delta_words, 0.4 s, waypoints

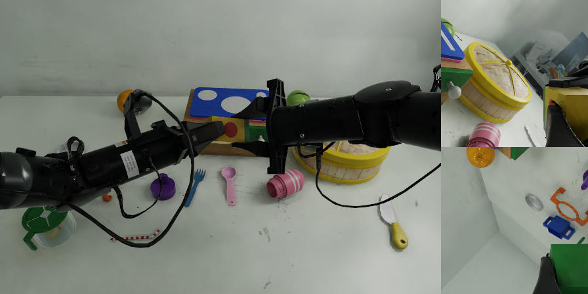R 37 309 379, -73 50 46, -1 67 -74, 40. L -11 296 366, 83 5 55, 44 -66 -61, 28. Camera 520, 1 67 74, 100 -1 0

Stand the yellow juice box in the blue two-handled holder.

R right 0 tipaway 0 close 1 L left 1 down 1 tipaway 0 close 4
